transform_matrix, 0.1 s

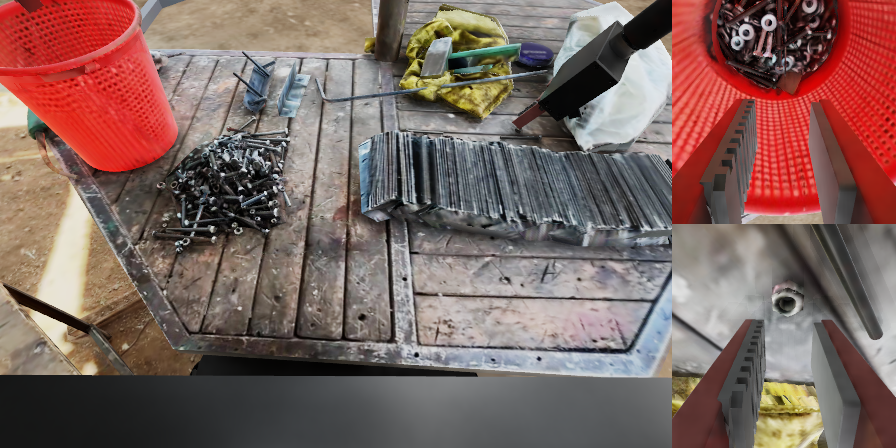R 601 -351 31, 23 31 -92, -80 60 0, 17. L 544 373 249, 19 -1 -98, 63 77 12, 20. Base. Head 0 57. Camera 109 0 417, 55 0 -84, 0 -100 1
right matrix: -0.550 -0.803 0.229 0.601 -0.741 0.596 0.311 -0.351 -0.386 0.001 -0.922 0.031; gripper: 0.017
left matrix: -0.751 0.633 0.188 0.544 0.643 0.765 -0.007 0.373 -0.148 0.116 -0.982 0.249; gripper: 0.020
base: 0.000 0.000 0.000
head: 0.000 1.001

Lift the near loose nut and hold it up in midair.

right matrix: -0.547 -0.804 0.234 0.602 -0.741 0.595 0.311 -0.350 -0.389 -0.003 -0.921 0.036; gripper: 0.018
left matrix: -0.751 0.633 0.188 0.544 0.643 0.766 -0.007 0.373 -0.149 0.116 -0.982 0.249
head: 0.000 0.999
